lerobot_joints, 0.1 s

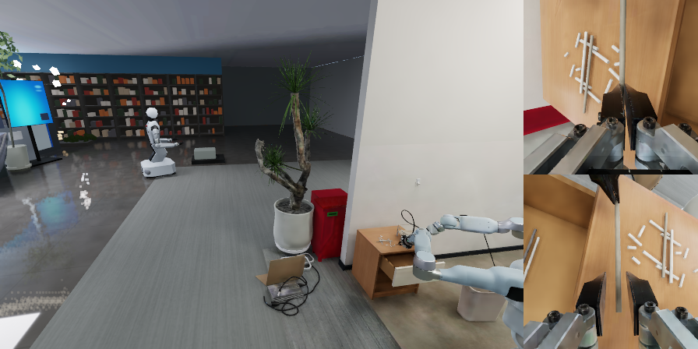R joints 32 70 -73 64 43 -5 -37, 678 114 433, 31 68 -66, 86 10 51, 19. L joints -24 -34 60 -99 -11 37 33, 669 200 436, 72 -17 -68, -69 -7 -72, 3. Camera -629 1500 1481, 93 -20 -32, -22 -98 0
{"right_j1.pos": 31.6, "right_j2.pos": 70.1, "right_j3.pos": -73.3, "right_j4.pos": 63.8, "right_j5.pos": 43.3, "right_j6.pos": -5.2, "right_j7.pos": -37.4, "right_grip.pos": 18, "left_j1.pos": -23.7, "left_j2.pos": -33.6, "left_j3.pos": 59.7, "left_j4.pos": -98.6, "left_j5.pos": -10.7, "left_j6.pos": 37.5, "left_j7.pos": 32.9, "left_grip.pos": 3}

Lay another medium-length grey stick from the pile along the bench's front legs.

{"right_j1.pos": 31.2, "right_j2.pos": 70.4, "right_j3.pos": -73.4, "right_j4.pos": 63.3, "right_j5.pos": 43.2, "right_j6.pos": -4.9, "right_j7.pos": -37.2, "right_grip.pos": 16, "left_j1.pos": -23.7, "left_j2.pos": -33.6, "left_j3.pos": 59.7, "left_j4.pos": -98.6, "left_j5.pos": -10.7, "left_j6.pos": 37.5, "left_j7.pos": 32.9, "left_grip.pos": 0}
